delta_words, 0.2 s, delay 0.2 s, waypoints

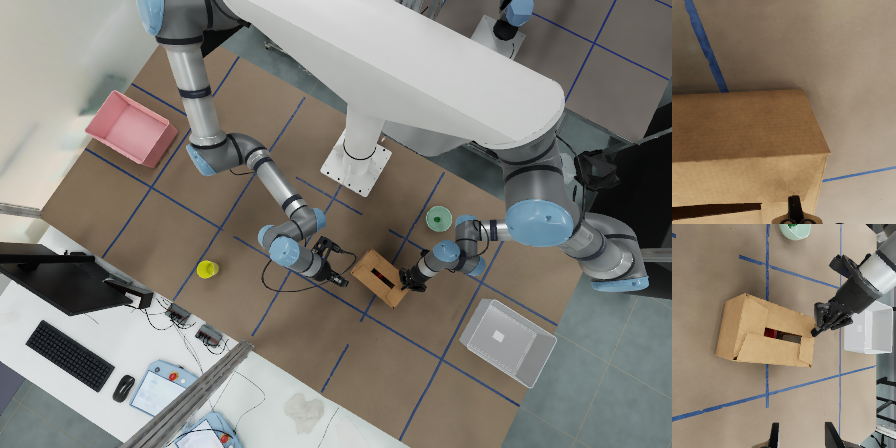R 20 1022 -78, 55 77 -33, 67 -64 -38, 42. L 288 1224 -122, -31 82 -49, 77 -9 -64, 0. Camera 1362, 0 99 12, 100 0 0

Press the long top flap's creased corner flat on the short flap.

R right 0 tipaway 0 open 1 L left 3 down 8 tipaway 0 open 1
